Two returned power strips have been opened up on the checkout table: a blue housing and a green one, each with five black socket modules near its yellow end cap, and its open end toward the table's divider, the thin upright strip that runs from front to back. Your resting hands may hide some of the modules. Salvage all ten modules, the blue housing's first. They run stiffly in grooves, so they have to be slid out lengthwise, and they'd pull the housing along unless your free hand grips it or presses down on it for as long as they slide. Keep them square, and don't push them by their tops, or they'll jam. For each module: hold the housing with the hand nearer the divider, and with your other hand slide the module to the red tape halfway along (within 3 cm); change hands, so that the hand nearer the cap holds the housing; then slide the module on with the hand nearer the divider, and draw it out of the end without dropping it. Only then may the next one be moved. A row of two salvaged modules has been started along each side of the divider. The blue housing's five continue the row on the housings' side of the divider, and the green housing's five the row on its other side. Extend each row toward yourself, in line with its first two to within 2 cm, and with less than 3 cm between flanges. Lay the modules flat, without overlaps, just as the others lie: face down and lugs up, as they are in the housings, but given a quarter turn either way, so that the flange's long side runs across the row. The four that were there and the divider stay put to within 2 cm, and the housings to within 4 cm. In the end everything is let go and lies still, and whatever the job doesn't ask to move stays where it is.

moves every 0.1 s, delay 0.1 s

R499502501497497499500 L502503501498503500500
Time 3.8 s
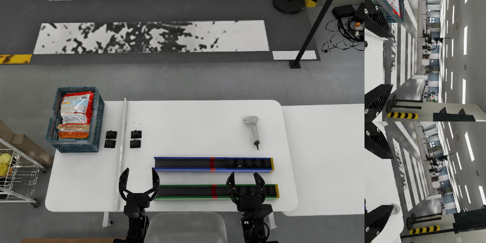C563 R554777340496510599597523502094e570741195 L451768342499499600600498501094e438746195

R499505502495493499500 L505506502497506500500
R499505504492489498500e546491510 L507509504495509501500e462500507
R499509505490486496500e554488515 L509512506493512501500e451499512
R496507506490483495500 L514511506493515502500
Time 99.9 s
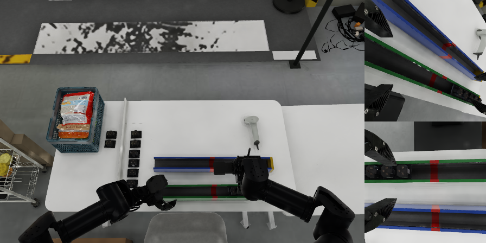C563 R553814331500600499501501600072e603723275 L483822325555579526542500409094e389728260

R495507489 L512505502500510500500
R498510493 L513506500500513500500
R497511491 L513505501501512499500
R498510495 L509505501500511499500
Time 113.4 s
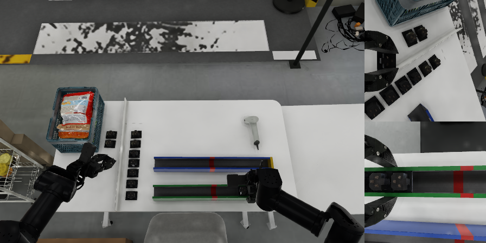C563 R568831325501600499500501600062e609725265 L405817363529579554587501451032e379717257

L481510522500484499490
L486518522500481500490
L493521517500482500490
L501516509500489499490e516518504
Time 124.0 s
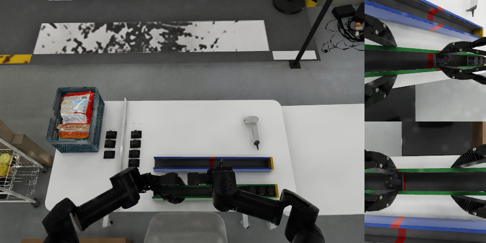C563 R528824325500600500500500600033e586736278 L493828325561579501501500400063e400732271

R512500500500500500540 L509495500500500500508
R523500500500500500540 L516492500
R533500501500501500529 L527488500
R534499501500500501520 L529488501
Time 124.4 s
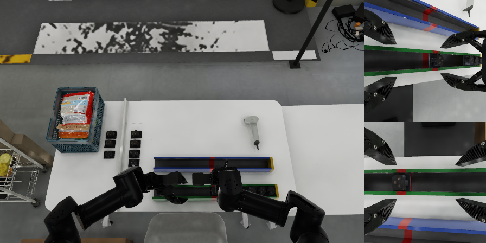C563 R535824325500600499500501600079e590734276 L498825325562579501501500400071e402732273

R532499501501500500510 L527490500
R532499501 L528494500
R532499500 L530498500
R526499501 L522500500
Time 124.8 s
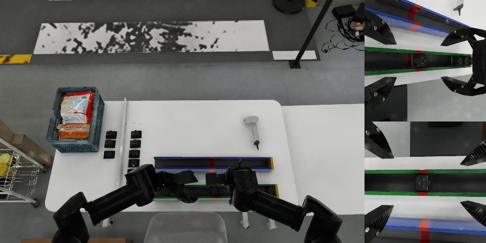C563 R548824325500600499500501600095e599731271 L511821325562579501501501400071e408734276

R524502501 L519503500
R523504500 L520505500
R521503501 L517503498
R516505501 L511504499
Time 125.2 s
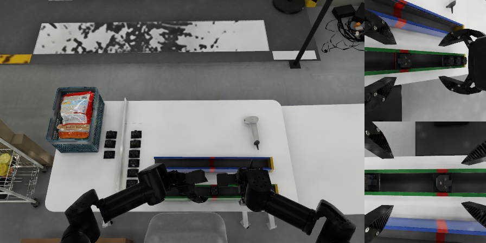C563 R558825325500600500500500600095e605728267 L521820325562578501501501400071e415736278

R514507501 L510505500
R517507501 L513504499
R509504501 L505505500
R507503501 L503505500
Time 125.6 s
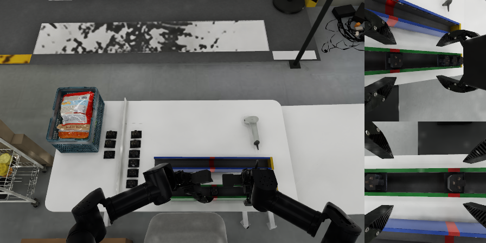C563 R563828325500600500500500600095e607726265 L526820325562578501501501400071e420737280

R506504501 L504504500
R508504501 L506503499
R507504501 L504504500
R505502501 L501505500
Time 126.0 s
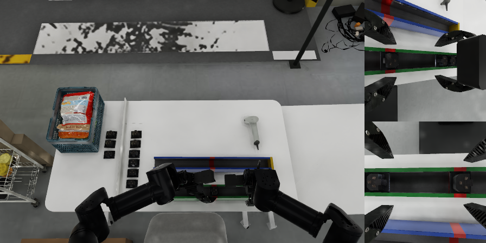C563 R565829325500600500500500600095e608726265 L529820325562578501501500400071e422737280

R505502501 L501504500
R506503501 L502504500
R506503501 L503504499
R503502501 L500504499
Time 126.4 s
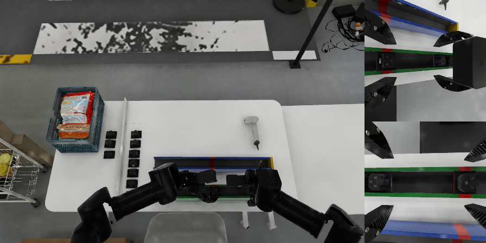C563 R567831325500600500500500600095e608726264 L531820325562578501501500400071e424737281

R501500501 L498504500
L497504500
L497504499
L497504499
L497504499
L498503500
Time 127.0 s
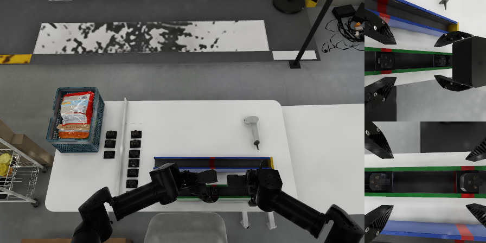C563 R568831325500600500500500600095e608726264 L531821325562578501501501400071e424737281

L498502500
hold
hold
hold
R499500500500500500460 L500501499500500500460
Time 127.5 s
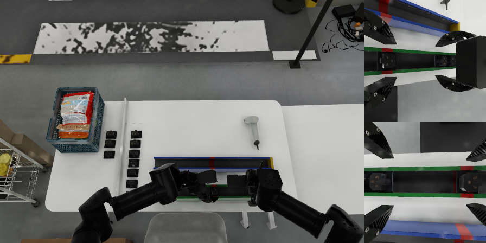C563 R568831325500600500500500600095e608726264 L530821325561579501501500400071e424737281

R499500500500500500460 L501502499500500500460
R499500500500500500460 L501501499500500500460
R499500500500500500460 L501500499500500500460
R499500500500500500460 L501499499500500500464
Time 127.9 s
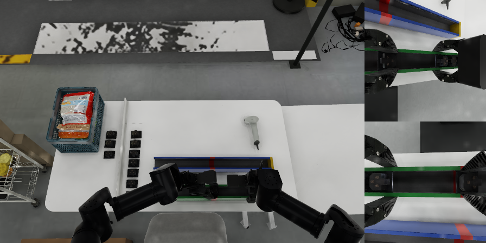C563 R568831325500600500500500600062e608726264 L530822325561579501501501400034e424737281

R499500500500500500460 L501499499500500500468
R499500500500500500460 L490500499500500499469
L479500499500500499469
L468500500
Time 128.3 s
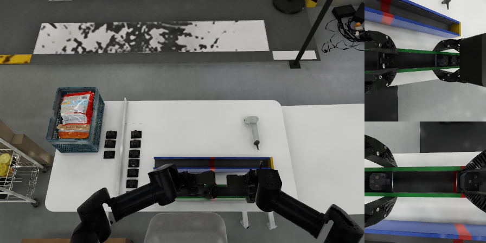C563 R567831325500600500500500600062e608726264 L528822325562579501501501400032e422737280

L464500501
L469500501
L470501501
L467500500
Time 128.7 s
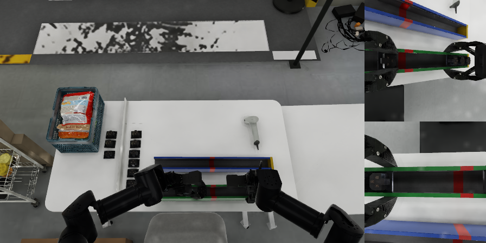C563 R567831325500600500500500600062e608726264 L515822325562579501501501400032e412735277

L469500501
L469500501
L466500500
L469501501
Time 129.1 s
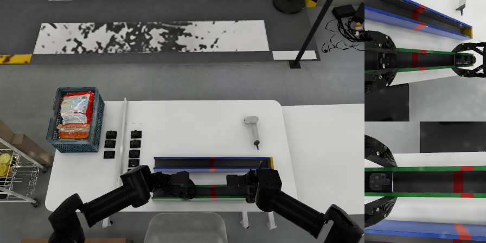C563 R567831325500600500500500600062e608726264 L503822324562579501501501400032e403732274

L469501500
L466500499
L468501501
L469500501
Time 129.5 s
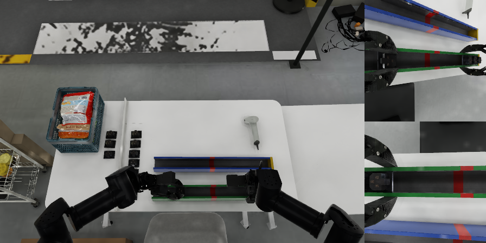C563 R567831325500600500500500600062e608726264 L490822324562579501501501400032e395729270

L465500501
L467501502e488496488
L469501502e490497488
L466501500
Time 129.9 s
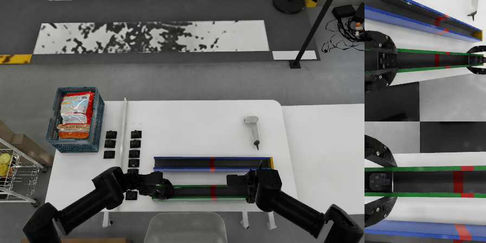C563 R567831325500600500500500600062e608726264 L478822324562579501500501400032e390726266

L467501501
L467501501
L465500501
L466501501
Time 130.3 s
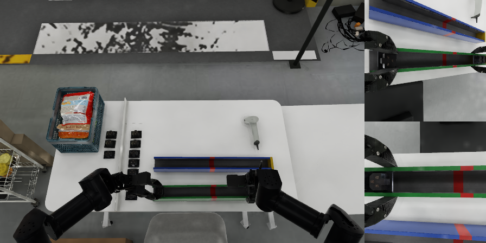C563 R568831325500600500500500600062e608726264 L466822324562578501500501400032e386723262

L467501502
L465501502
L467501502
L471497509500495501490
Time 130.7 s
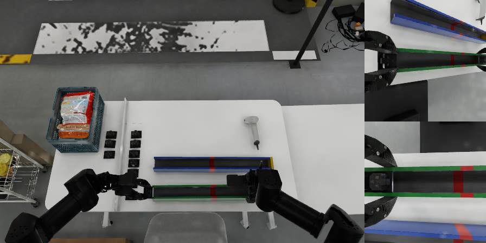C563 R568831325500600500500500600062e608726264 L452822324562579501501501400032e382720260

L473492515500490500490
L470490520500485501490
L471491520500482501490
L474491520500481500490
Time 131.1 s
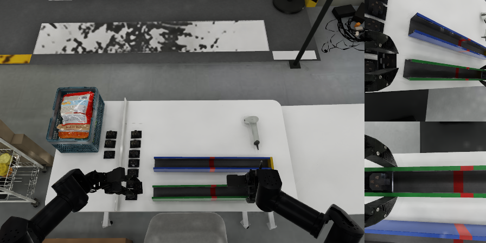C563 R568831325500600500500500600062e608726264 L441819330560579511517500402032e379717257

L473494519500481500490
L472496519500481500490
L472498519500481500490
L472499520500481501490
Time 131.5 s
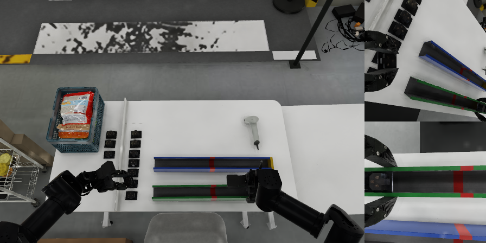C563 R568831325500600500500500600062e608726264 L430817338555579527544500410032e376714253

L472499519500482501490e499502492
L472498519501482500490e499503493
L473499520501481499490
L472500519500481500490
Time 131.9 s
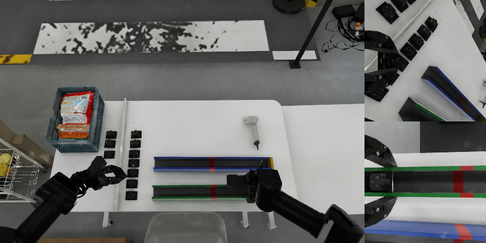C563 R568831325500600500500500600062e608726264 L419817346546579541567500426032e375714251

L471499520500481501490
L472499520500481500490
L473499520500481500490
L472502520500481500490
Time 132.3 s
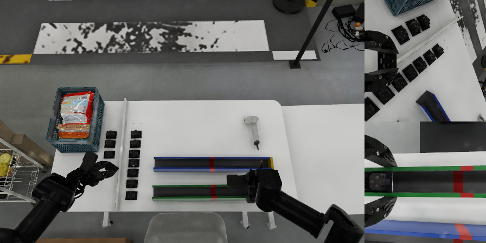C563 R568831325500600500500500600062e608726264 L408817354532579552585500447032e376715251

L474503520500481500490
L480514516500481500490
L488521512500482500490
L496517504500489499490
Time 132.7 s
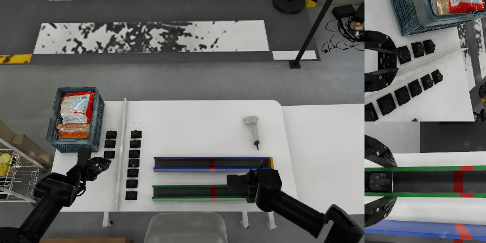C563 R568831325500600500500500600062e608726264 L398821362516579559596501472032e379719253

L498513503500490500490
L496514504500487500490
L502515502500489499490
L499508501500494500490
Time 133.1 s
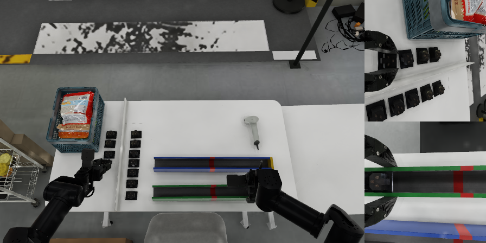C563 R568831325500600500500500600062e608726264 L398828363507579561599500489032e383725254

L499506501500495500490
L498506502500494500490
L501508501500494499490
L500507502500494500490
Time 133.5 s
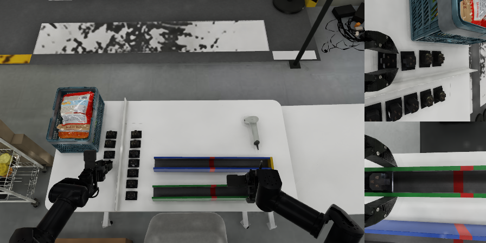C563 R568831325500600500500500600062e608726264 L398831363502579561600501497032e385727254

L499504502500497500490
L500504502
L498505502e505506499
L500504502
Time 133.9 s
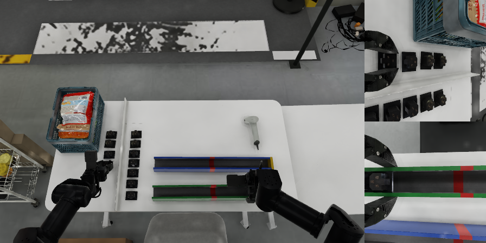C563 R568831325500600500500500600062e608726264 L397833363499579561600501500032e387729255

L500502500
hold
hold
hold
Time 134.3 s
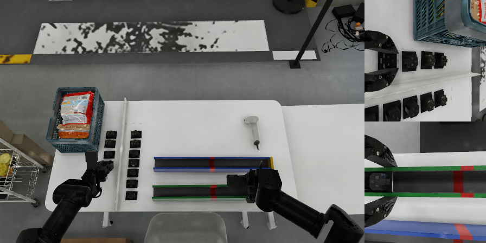C563 R568831325500600500500500600062e608726264 L398834364500579561600500500032e388731254

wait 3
R500500500500500500514 L499500500500500500540
R500500500500500500511 L499500500500500500540
R503491500500500500510 L500488500500500500540
R505482500500500500505 L500477500500500500540
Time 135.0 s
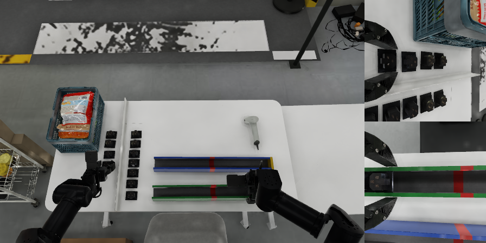C563 R568830325500600500500500600070e609726264 L398834363499579561600500501058e388730254

R507482500 L508470499501503500529
R506488500 L518471494501507500519
R507492499 L522474492500508500509
R503496499 L526485490500510500500
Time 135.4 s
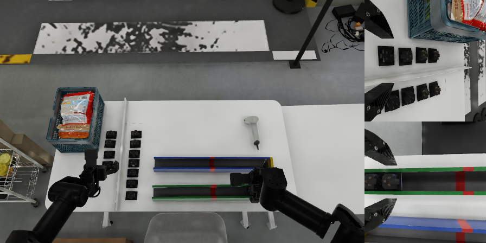C563 R571825325501600500500500600072e611723263 L402823362503579561600500495092e383725251

L533495489500512500500
R499500498 L536502484500512500500
R499500498 L525501488500508500500
R499500498 L524501488499508500500
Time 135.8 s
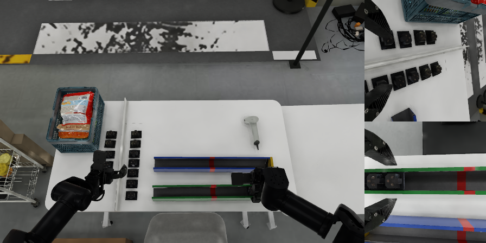C563 R571824326501600500500500600072e612722263 L414820358512579561598501480094e381723250

L529500487500511500500
L535500486500512499500
L524500490500508500500
L524501489499509500500
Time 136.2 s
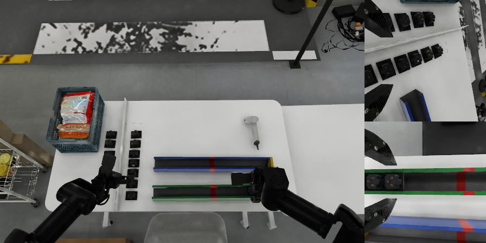C563 R571824325500600500500500600072e612722263 L425820353520579558594500467094e380723249

L531500488500511500500
L536500486500512500500e504506499
L527500489500508499500
L525499490500508499500
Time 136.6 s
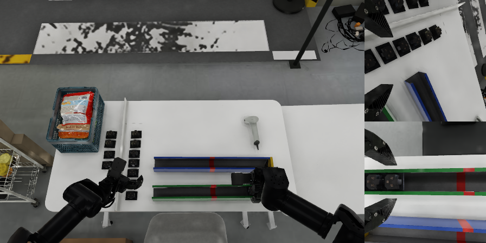C563 R571824325500600500500500600072e612722263 L437821348528579555589501454094e381724249

L529499489500511500500
L537500486500512500500
L526500490500508499500
L526500489499509499500
